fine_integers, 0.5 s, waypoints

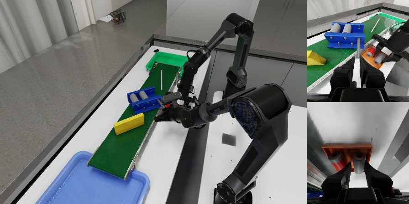R 239 -80 24, 6 31 -95, -100 3 -5, 34. L 280 24 108, 57 -61 -56, -73 -68 0, 9. Camera 152 588 683, 23 -70 -67, -95 -31 0
23942,-8049,2419,-20025,20536,2687,3428,28001,2377,10784,22741,-9953,12184,941

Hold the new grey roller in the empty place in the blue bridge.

24129,-8094,5230,-20127,20379,2665,0,28000,2376,10789,22737,-9956,12180,0
